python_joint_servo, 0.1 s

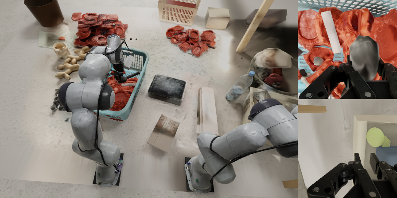R joints -69 12 -4 -115 -65 156 -4, 186 -996 285, -17 -71 -68, 19 65 -73, 24. L joints -15 11 13 -109 -3 110 -85, 554 277 235, -16 -1 -99, -98 12 16, 45. Camera -199 13 1167, 53 4 -85, 6 -100 -1
right.servo_j([-1.206, 0.205, -0.063, -2.015, -1.127, 2.731, -0.075])
right.gripper.move(0.024)
left.servo_j([-0.254, 0.187, 0.227, -1.907, -0.055, 1.920, -1.479])
left.gripper.move(0.045)

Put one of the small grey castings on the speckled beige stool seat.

right.servo_j([-1.210, 0.171, -0.050, -2.057, -1.061, 2.705, -0.134])
left.servo_j([-0.258, 0.176, 0.230, -1.905, -0.025, 1.892, -1.487])
left.gripper.move(0.005)
